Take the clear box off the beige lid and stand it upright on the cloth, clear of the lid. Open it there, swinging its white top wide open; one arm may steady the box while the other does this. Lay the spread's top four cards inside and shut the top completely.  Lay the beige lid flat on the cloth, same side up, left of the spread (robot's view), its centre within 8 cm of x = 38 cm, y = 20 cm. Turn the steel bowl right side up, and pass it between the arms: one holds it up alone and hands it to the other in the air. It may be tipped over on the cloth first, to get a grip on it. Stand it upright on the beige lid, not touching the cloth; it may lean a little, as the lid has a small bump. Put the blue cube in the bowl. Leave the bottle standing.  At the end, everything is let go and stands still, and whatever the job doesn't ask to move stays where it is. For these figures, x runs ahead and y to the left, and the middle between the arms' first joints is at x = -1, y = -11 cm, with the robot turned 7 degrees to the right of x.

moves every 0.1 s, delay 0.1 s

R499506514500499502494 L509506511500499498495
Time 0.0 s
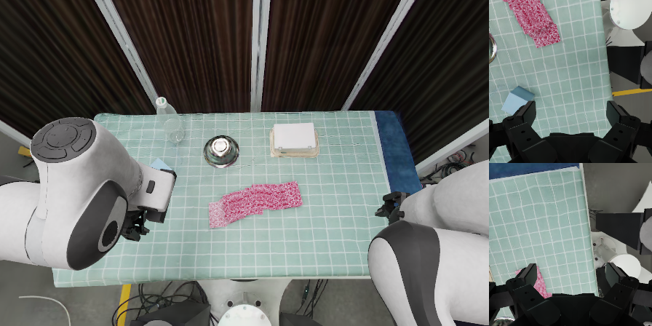C567 R572652268500600499485499401085e555568152 L446653282497600498484498401085e432568166

R499512527500499503494 L518511521500499497495
R499516536500499505500 L525515528499499496500
R499515535500499505495 L524514527499499496495
R498512533501499505495 L523511526500498496495
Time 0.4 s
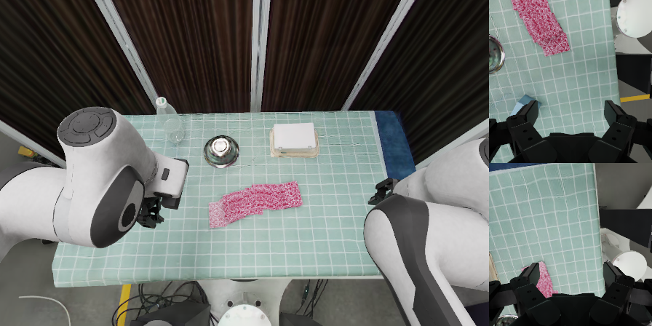C567 R572657279496600499486498401078e558563164 L453658290501600498485498401079e432564176

R498513533501498504500 L522512525500498496500
R498515534501498504494 L524513526500499496495
R499514534500499504494 L523513527500499496495
R499514534500499505500 L523513526500499496500
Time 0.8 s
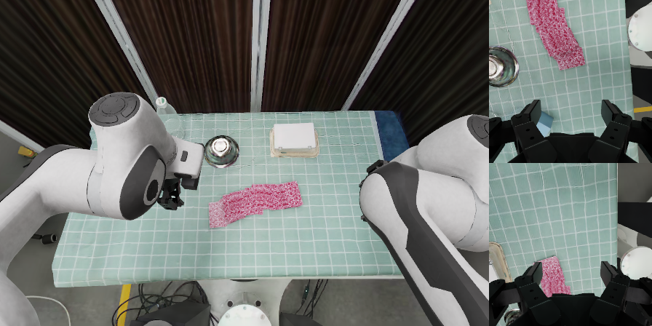C567 R571663292490600500488498401070e560560180 L462663300507600498487499401071e434561190

R499514534500498505494 L523513526499498496495
R499514534501498505494 L523513526499498495495
R498513533501499504500 L523513527500499496500
R498514534501499504495 L523513526500499496495
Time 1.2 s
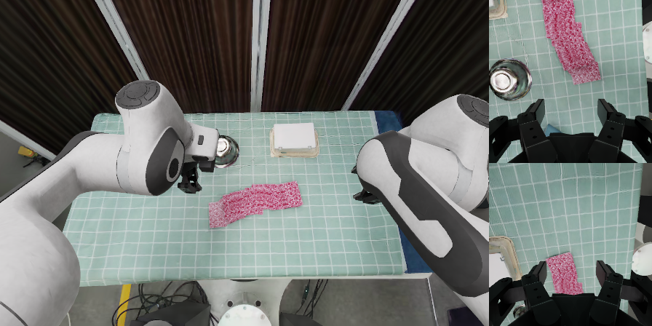C567 R571668305484599500490498400061e562561196 L471669311512599498489499401064e437560204

R499515534500499504495 L524513526500499496495
R499515534500499505500 L523512527499499495500
R499514534501498505494 L523513527500499495495
R498513533501498505494 L523513526500499496495
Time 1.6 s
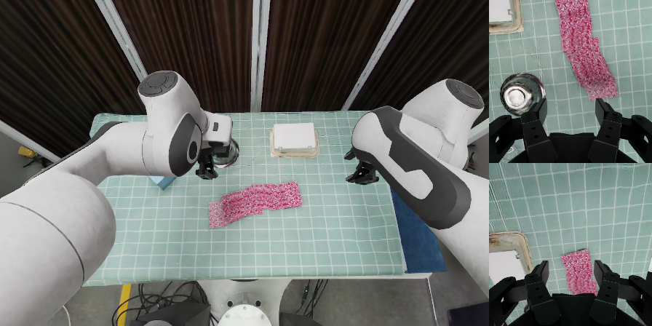C567 R570675319478598500492498400055e563564211 L480674321518598498491500400058e441562218

R499513533500499504500 L523513526500499496500
R499514534500499504495 L523513526499498496495
R499515534500498504495 L523513527500498496495
R499514533500498505500 L523514526500499496500
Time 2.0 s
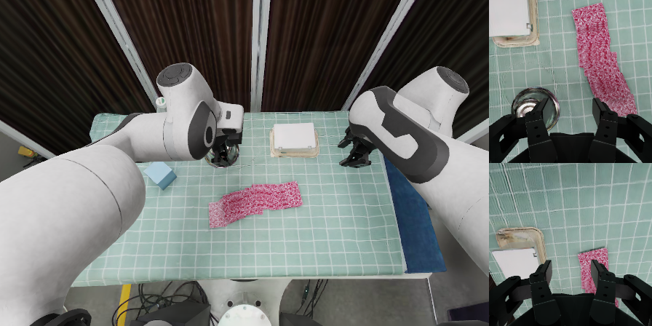C567 R570680330473596501494499400049e564569223 L488679330523597498492500400052e444565229

R499514533500499505494 L524513526500499495495
R499513534501499505494 L523513527499499495495
R498514533500498505500 L522513527500499496500
R498514533500498505494 L523513526500499496496
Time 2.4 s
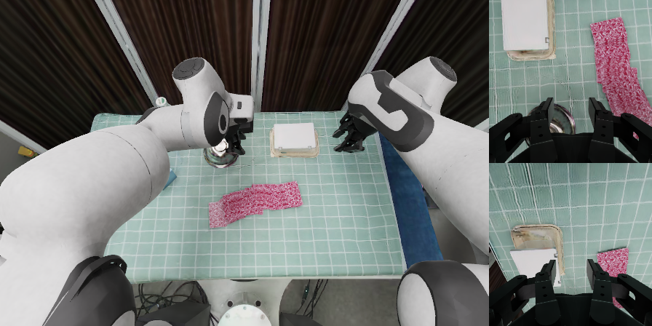C567 R569686345467594501496499400039e567578237 L498685342529596498494500400043e448572241

R499514535500499504494 L523513526500498496500
R499514534501499504500 L523513526499498495500
R498519529500499504500 L524513527499499496494
R499523524500499504500 L523513526500499496494
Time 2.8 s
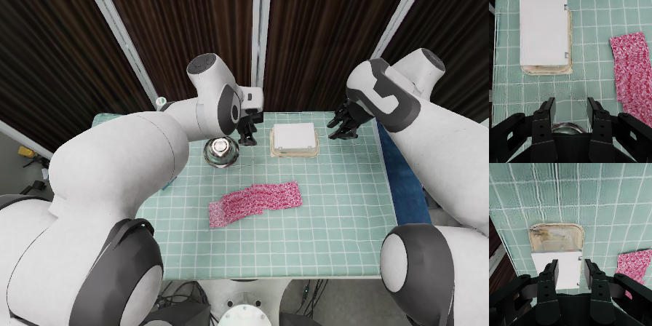C567 R569693358462592501498500400033e570590248 L507691352535594499497500400038e451579252

R500523519500499503500 L520512524500499496500
R499514513 L514508516500499497500
R499504506 L510509511
R499499501 L508510508500500498500
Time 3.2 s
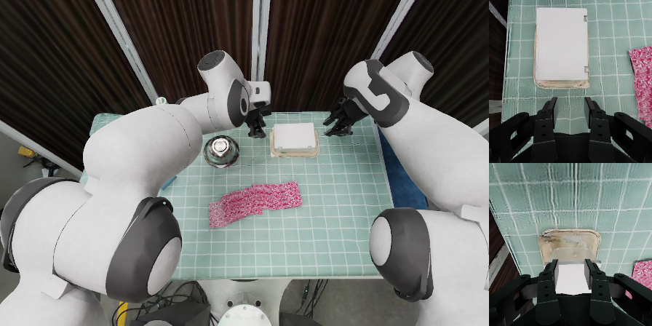C567 R569700365459591500499500400033e572599255 L514695360539592499498500400033e454587259

L508512508
L506511508
L505507507
L505505505500500499500
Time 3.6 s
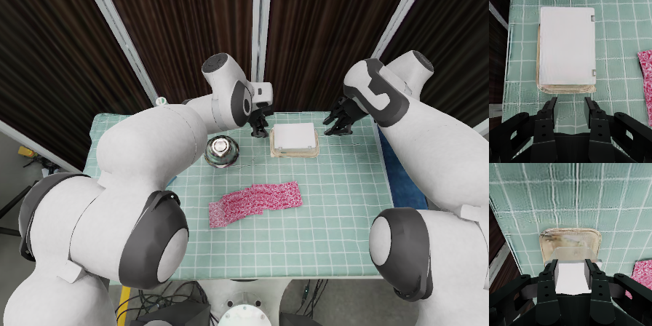C567 R569700365459591500499500400033e572599255 L516699363540592499498500400033e454591262

L504506505
L504506505
L504506505500499499500
L504505504
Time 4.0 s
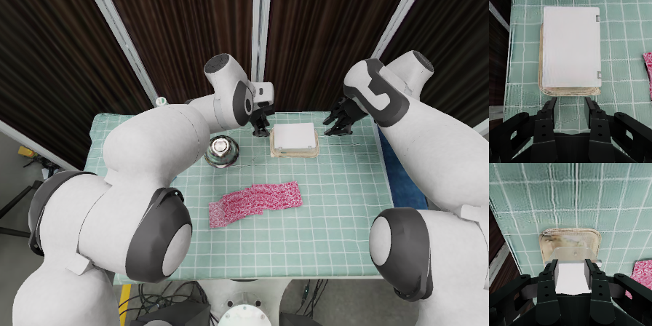C567 R569700365459591500499500400033e572599255 L518702365541591499498500400033e455593264

L503503502
L502500501
hold
hold
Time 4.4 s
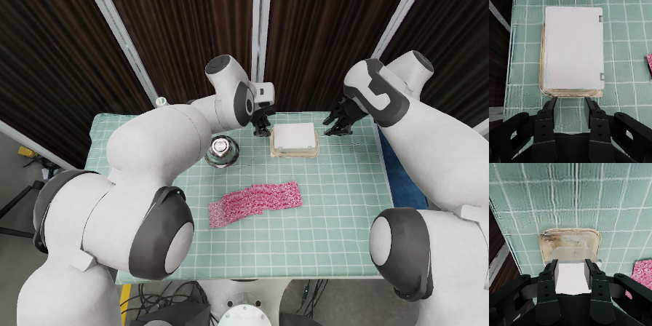C567 R568700365459591500499500400033e572599255 L518703365541591500499500400033e456595265

hold
R498515499 L501515499
R497528498 L502528498
R497528499 L502529499
R497521500 L503521500
R496513500 L503513500
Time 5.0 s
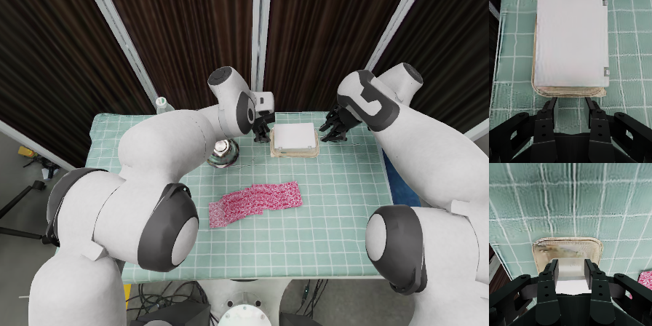C567 R567709364458591500499499400033e572602257 L519712364541591499499500400033e456599268

R495517499 L503517499
R496517500 L503517500
R494508501 L507507501
R493500501 L509500501
